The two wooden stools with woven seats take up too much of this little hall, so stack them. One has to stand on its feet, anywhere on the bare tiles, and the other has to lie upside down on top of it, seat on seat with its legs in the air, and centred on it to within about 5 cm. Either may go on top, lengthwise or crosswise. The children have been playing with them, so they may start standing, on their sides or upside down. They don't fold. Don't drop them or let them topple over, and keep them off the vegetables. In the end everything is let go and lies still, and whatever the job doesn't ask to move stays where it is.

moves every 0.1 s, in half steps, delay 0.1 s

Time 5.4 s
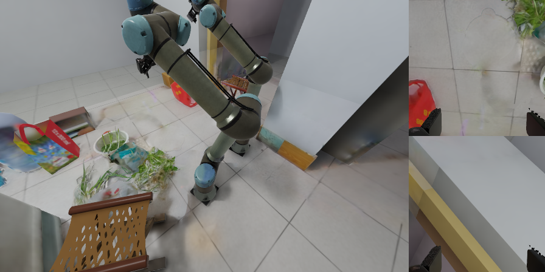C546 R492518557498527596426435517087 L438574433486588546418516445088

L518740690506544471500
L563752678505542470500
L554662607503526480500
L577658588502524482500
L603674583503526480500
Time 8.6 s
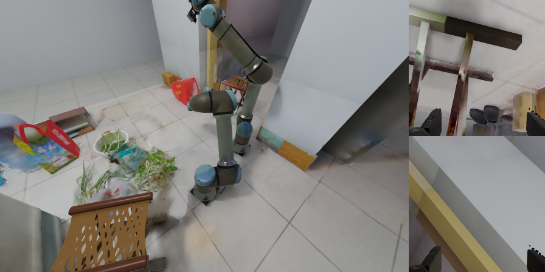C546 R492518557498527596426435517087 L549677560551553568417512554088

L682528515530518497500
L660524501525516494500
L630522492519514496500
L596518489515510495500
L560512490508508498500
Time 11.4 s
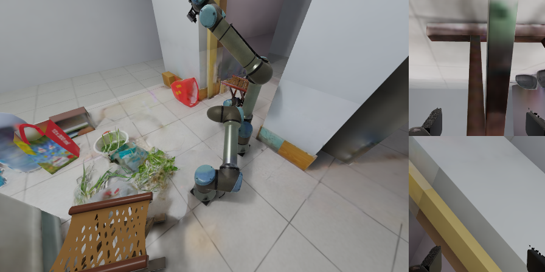C546 R492518557498527596426435517087 L604691573565528571426500568079

L499500502500500500460
L500500500500500500460
L500500500500500500460
L498500499500498500464
L498500499500500500464
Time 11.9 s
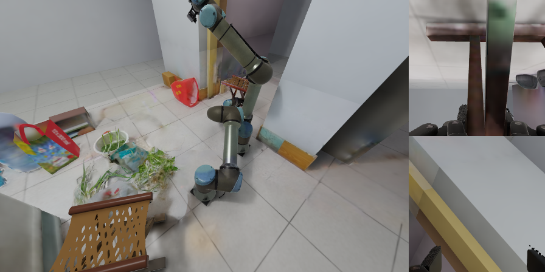C546 R492518557498527596426435517087 L605691573565527571426500568037

L498500499500500500464
hold
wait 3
L500488500
L500476500
L500466500
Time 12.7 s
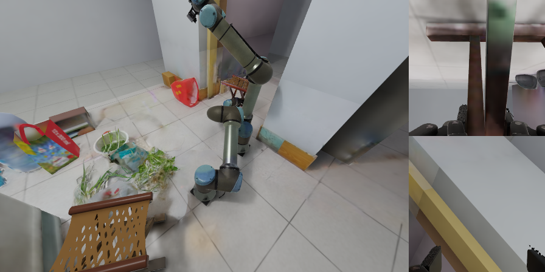C546 R492518557498527596426435517087 L604691573565528571426500568037

L499456502
L501452503
L499452502
L500452500
L500456500
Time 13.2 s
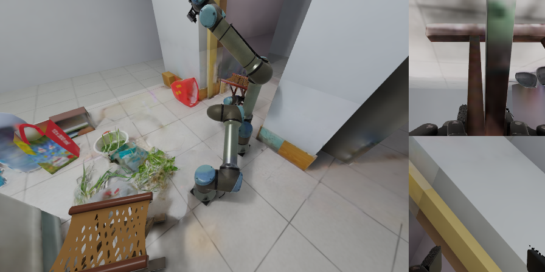C546 R492518557498527596426435517087 L604685573565528571426501568037

L500470500
L502482501
L502486501
L502486501
L500486500
L500486500
L500488500
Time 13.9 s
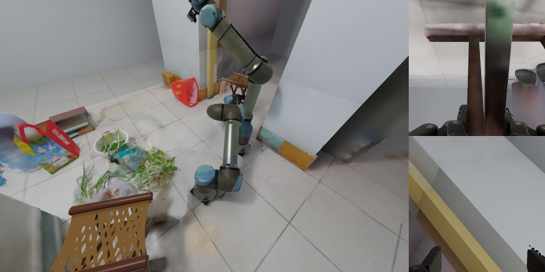C546 R492518557498527596426435517087 L604682573565528571426500568037

L500492500
L500494500
L500496500
hold
hold
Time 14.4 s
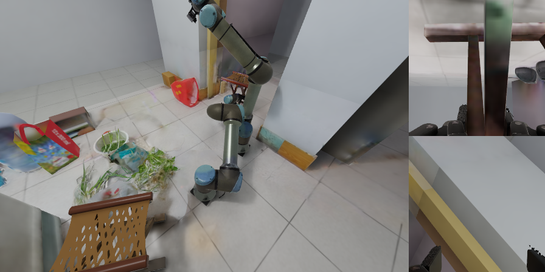C546 R492518557498527596426435517087 L604680573565527571426500568037

hold
L474484500498498496490
L405440497493498489490
L313384482487494475490
L235338452483494466490
L314386457487496475490
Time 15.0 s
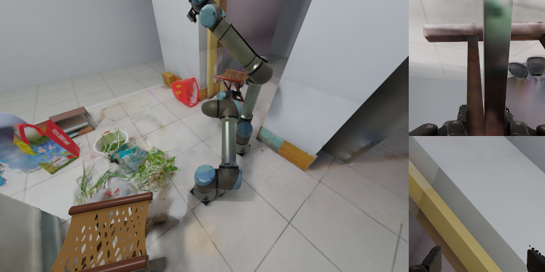C546 R492518557498527596426435517087 L583666571566525571426511566037

L303376427486496473490
L288366382483496466490
L307382398486494473490
L347394379490498475490
L364408363488498474490
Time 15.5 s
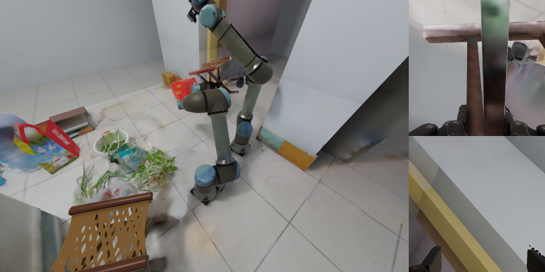C546 R492518557498527596426435517087 L537637551569516571429534561037

L341390335487496468490
L416436389491498480490
L467478451496500491490
L492500490
L499506502
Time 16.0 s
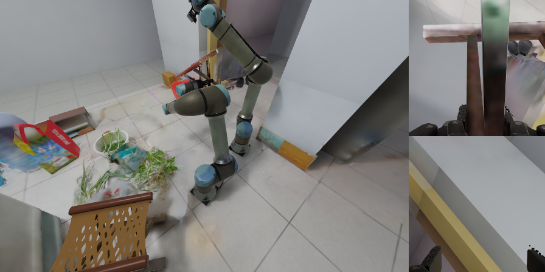C546 R492518557498527596426435517087 L515620527570510571434547558037

L499506502
L499506502
L499506502
L499506502
L499504502
hold
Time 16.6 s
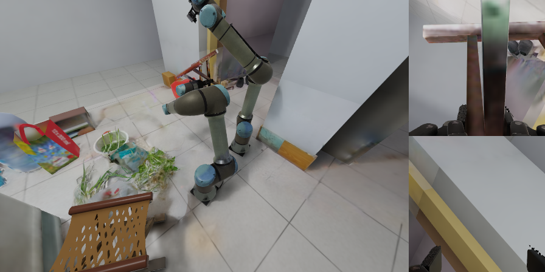C546 R492518557498527596426435517087 L515621527570510571434548558037

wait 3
L492498497498498499490
L468492492493496493490
L432482481487492487490
L395468468479486480490
L365460451475482472490
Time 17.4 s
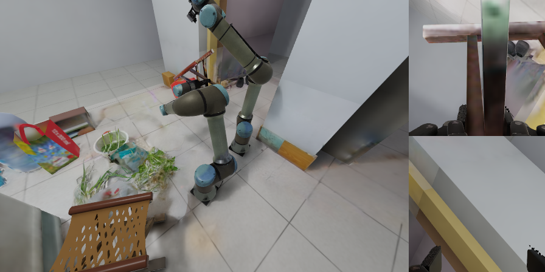C546 R492518557498527596426435517087 L507620525568510573435555553037

L343450435470478465490
L325444417468474457490
L318438398468470449490
L314434379471468442490
L317430362473466434490
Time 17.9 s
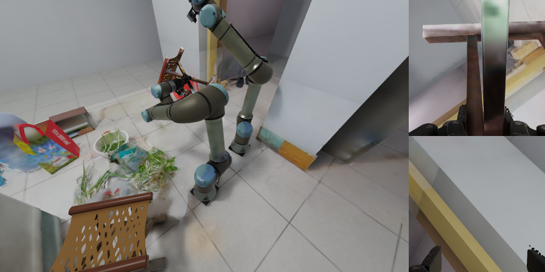C546 R492518557498527596426435517087 L468608508555509583451584523037

L324428348478464430490
L336428336484462424490
L348428327489460423490
L363430323498460421490
L379436320507460422490
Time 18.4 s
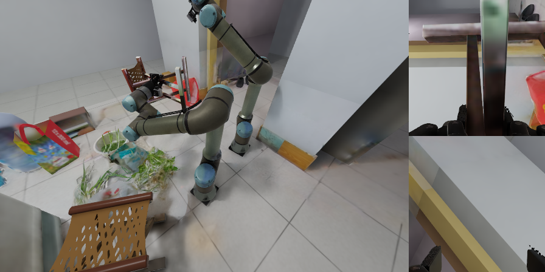C546 R492518557498527596426435517087 L429592471530496595505600502037

L394442323514462424490
L408448327519462427490
L421456333524464435490
L433464343529466443490
L445472355530470448490
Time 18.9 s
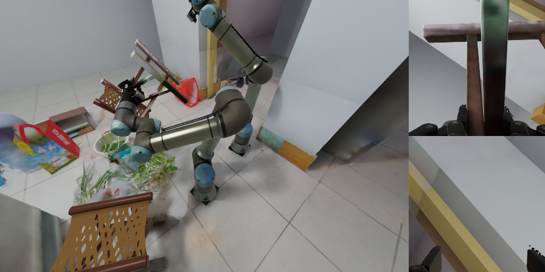C546 R492518557498527596426435517087 L406580431491476597556579524037

L458476370530472455490
L468484388528476463490
L477488408524480473490
L483494433519486481490
L492496460512492489490
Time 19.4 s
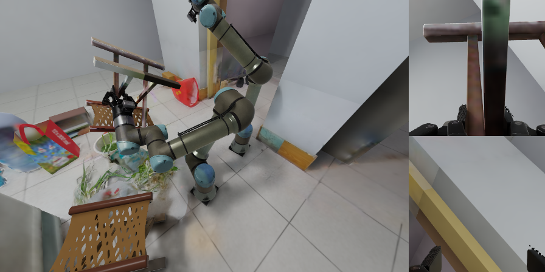C546 R492518557498527596426435517087 L397576404463464586569551551037

L498498485506496494490
L500498496
hold
hold
hold
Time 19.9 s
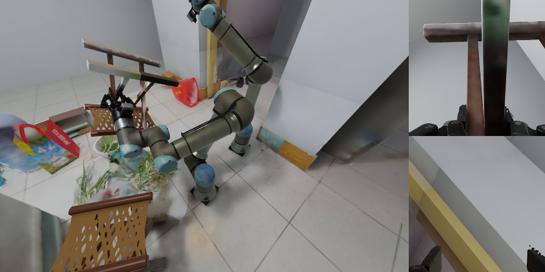C546 R492518557498527596426435517087 L396576400459462583569547555037

L496498491502498501490
L480502464501492498490
L458508424503480492490
L440516380506470487490
L434520341507460485490
L437522307508454484490
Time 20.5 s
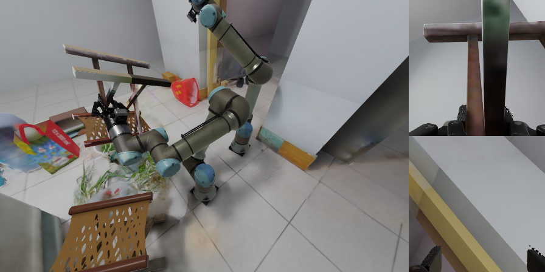C546 R492518557498527596426435517087 L388577385446462576563542566037

L444528276512448481490
L465528254514446481490
L491530239516442482490
L517532235519442484490
L543532239521440485490
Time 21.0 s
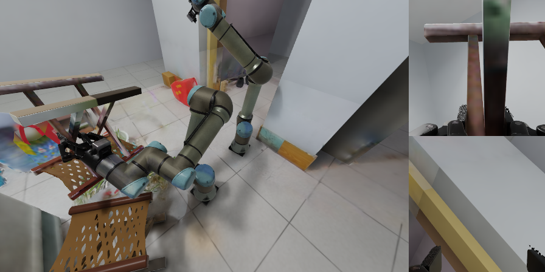C546 R492518557498527596426435517087 L380584330416466542534526590037

L568532252522442488490
L585530273521446489490
L597526303519452493490
L599524333518458494490
L592522369515464498490
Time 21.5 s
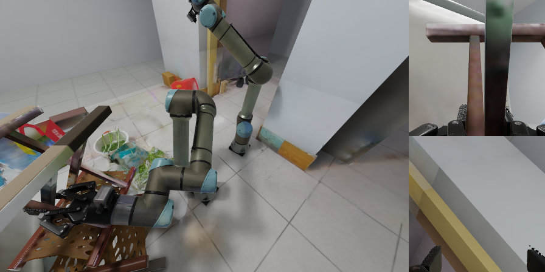C546 R492518557498527596426435517087 L397591277404471496493509599037

L573516406513474499490
L546510446507484500490
L519504477503494499490
L503500495
hold
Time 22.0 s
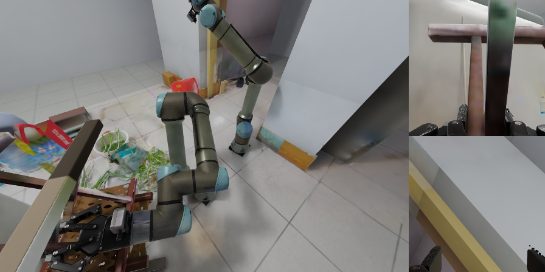C546 R492518557498527596426435517087 L409593261406472479478502597037

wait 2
L500512500502500501490
L502524501503500502490
L502526501
L502526501503500502490
L501528498505500503490
L501528498
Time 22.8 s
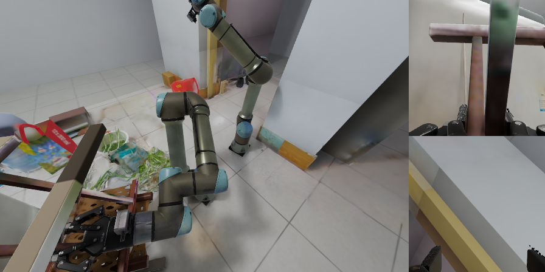C546 R492518557498527596426435517087 L409598261407472479478500597037

L500520500
L499516502
L500518500
L500516500
L500510500500500500540
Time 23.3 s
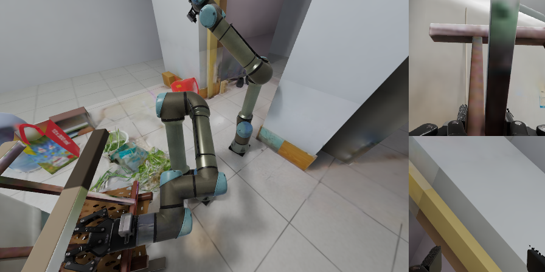C546 R492518557498527596426435517087 L409602261407471478478498597037

L500508500501500498540
L500508500501500498540
L500506500501500498540
L499504502500500500531
L499504502500500500519
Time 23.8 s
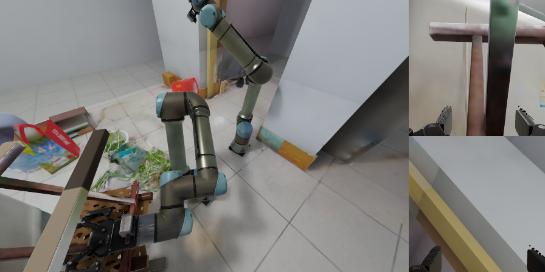C546 R492518557498527596426435517087 L409603261407471478478498597075

L500504500500500500507
hold
hold
hold
hold
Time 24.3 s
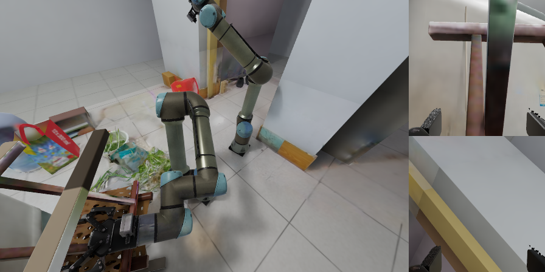C546 R492518557498527596426435517087 L409603261407471478478498597088

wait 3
L512500503500498500500
L523500505500494500500
L532500508500492500500
L530498509500492500500
L532498508500494500500
L531498507500494500500
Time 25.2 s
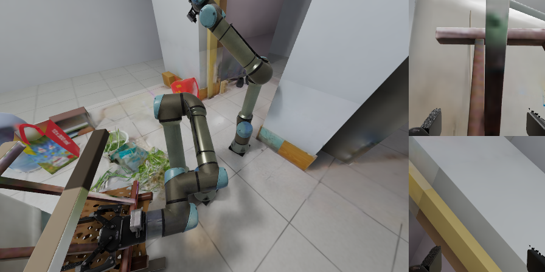C546 R492518557498527596426435517087 L415603262408471474473498596088

L531500507500494500500
L526500507500494500500
L524498508498492499500
L522494507498492499500
L522492507500492500500
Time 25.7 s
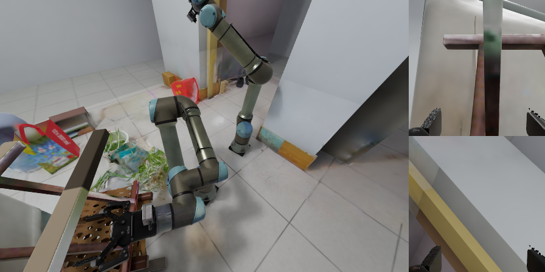C546 R492518557498527596426435517087 L422603263410471469468498595088

L520494506500494500500
L518496504500494500500
L516496505
L514496504500494500500
L511494505
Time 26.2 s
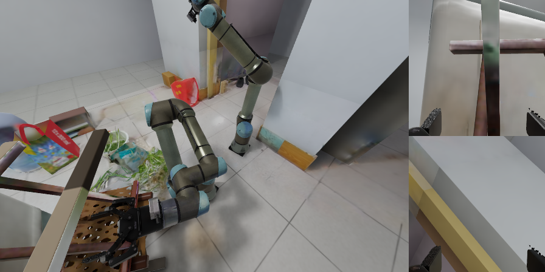C546 R492518557498527596426435517087 L426602264411471464463498593088

L510494504500494500500
L510496504
L510498504
L508498503498498499500
L508496503
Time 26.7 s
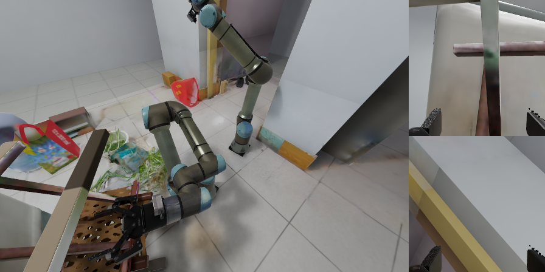C546 R492518557498527596426435517087 L428601265412471462461498592088

L506496501500496500500
L506498501
L503498502
L505496503
L505496503498498499500
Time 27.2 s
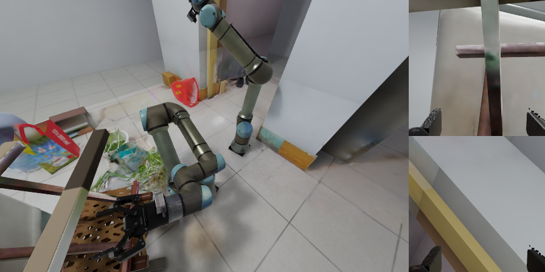C546 R492518557498527596426435517087 L430601265413471460459497591088

L505498503
L503498502
L503498502500498500500
L506498501
L506498501
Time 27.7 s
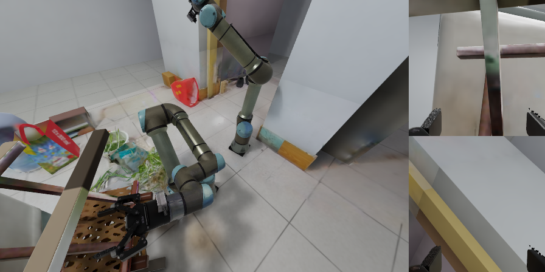C546 R492518557498527596426435517087 L431601265413471459458498591088

L506498501500498500500
L503498502
hold
hold
hold
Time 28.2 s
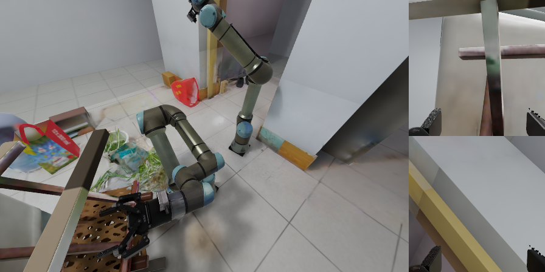C546 R492518557498527596426435517087 L432600265414472458456498590088

hold
hold
hold
hold
hold
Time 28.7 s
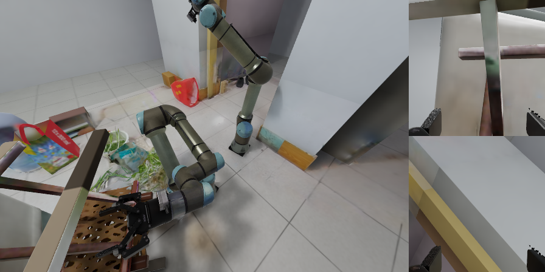C546 R492518557498527596426435517087 L432600266414471458456498590088

hold
hold
hold
hold
hold
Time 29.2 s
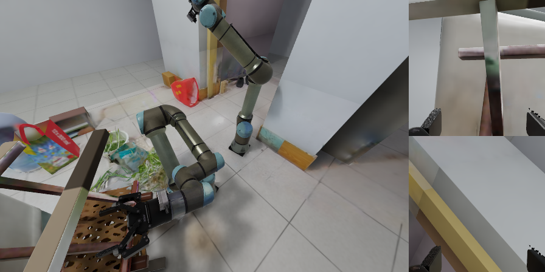C546 R492518557498527596426435517087 L432600266414471458456498590088

hold
hold
hold
hold
hold
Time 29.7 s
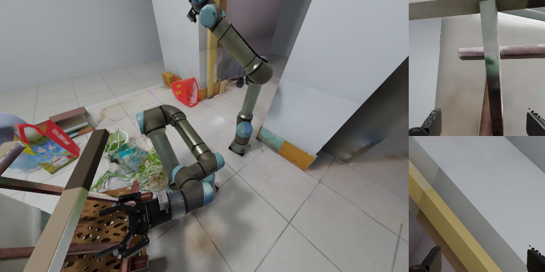C546 R492518557498527596426435517087 L432600266414471458456498590088

done
